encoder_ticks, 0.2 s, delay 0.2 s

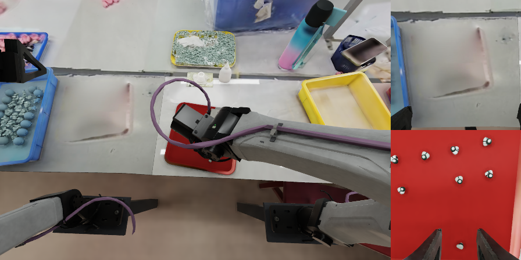R joints 59 102 64 -45 15 66, 208 -47 71, 28 -4 -96, -14 -99 0, 31. L joints 13 73 89 -78 5 12, 273 361 315, 47 3 -88, 1 -100 -2, 90. Camera 54 -5 577, 36 3 -93, 3 -100 -1
2721,3210,2777,1532,2224,2803,31,2200,2884,3063,1162,2105,2187,90

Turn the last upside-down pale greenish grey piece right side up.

2651,3251,2848,1422,2020,2877,32,2200,2884,3063,1162,2105,2187,90
